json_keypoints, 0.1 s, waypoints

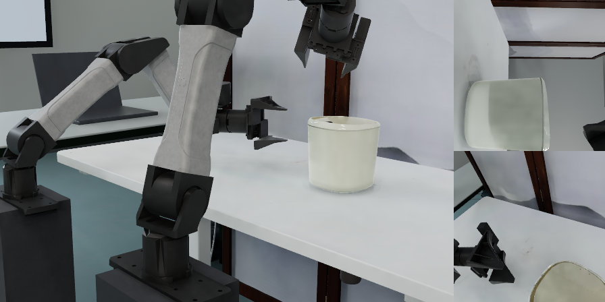R 494 -95 251, 65 62 -43, 58 -78 -24, 72. L 530 52 114, 43 -90 4, 1 5 100, 67. Camera -436 -885 336, 64 74 -21, 76 -65 0
{"right": {"points": [415.8, -170.1, 302.8, 467.3, -59.5, 262.3, 521.0, -131.1, 240.1]}, "left": {"points": [477.5, 160.3, 108.8, 530.2, 54.7, 157.2, 529.1, 50.1, 70.4]}}

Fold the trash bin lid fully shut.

{"right": {"points": [407.8, -172.2, 309.9, 460.4, -61.2, 270.7, 515.3, -134.5, 249.6]}, "left": {"points": [477.0, 160.2, 108.4, 529.9, 54.6, 156.7, 528.7, 50.2, 69.6]}}
